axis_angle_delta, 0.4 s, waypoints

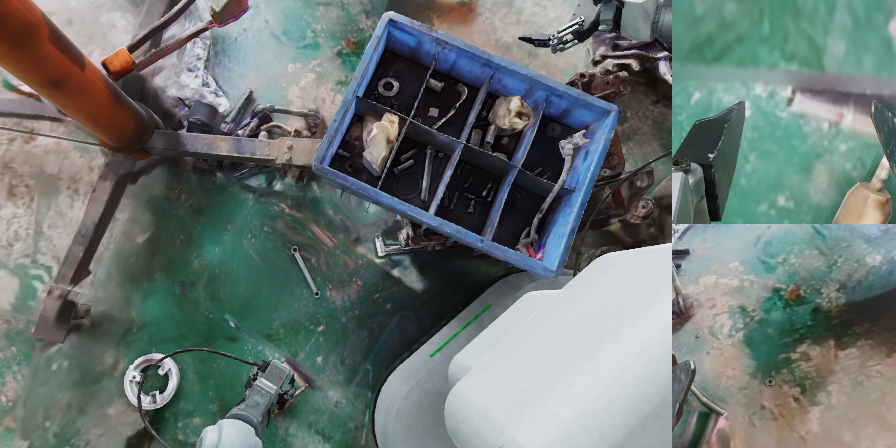R 415 -456 369, 75 30 -59, 35 -94 -3, 101. L 202 347 82, 12 -30 -95, -93 -37 0, 57. Camera 247 149 1120, 13 -10 -99, -64 -77 0

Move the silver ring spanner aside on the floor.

left position: 7.7 -9.4 -0.5; rotation: -0.02 -0.03 1.00 28.4; gripper: 5.8
